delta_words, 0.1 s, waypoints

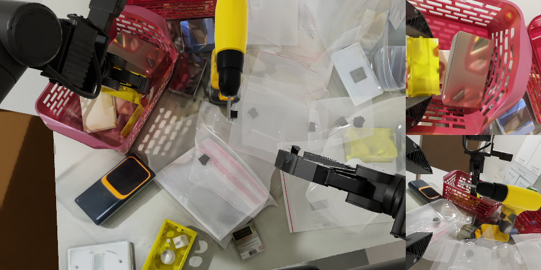R 135 670 173, -76 48 44, 59 79 18, 86. L -153 797 356, 14 96 24, 95 -6 -31, 83. Camera 846, 0 95 30, 100 0 0

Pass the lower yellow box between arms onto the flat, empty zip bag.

R tipaway 0 close 1 L left 9 up 88 near 12 tipaway 1 close 22
